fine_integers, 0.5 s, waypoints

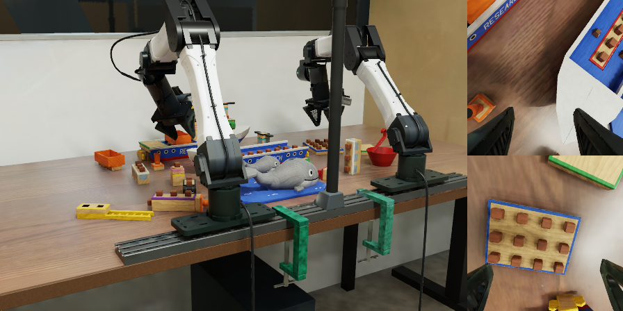R 456 -357 90, -6 -18 -98, -100 6 5, 96. L 450 147 108, 22 -48 -85, -77 -62 15, 55. Camera -784 651 379, 86 -46 -24, -47 -88 0
45608,-35670,9006,20376,-21605,1405,9577,44984,14704,10843,24718,-11253,5816,5505

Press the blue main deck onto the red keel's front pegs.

46160,-34670,6476,17465,-23446,2170,9614,42191,23175,10103,28701,-6196,4734,5546
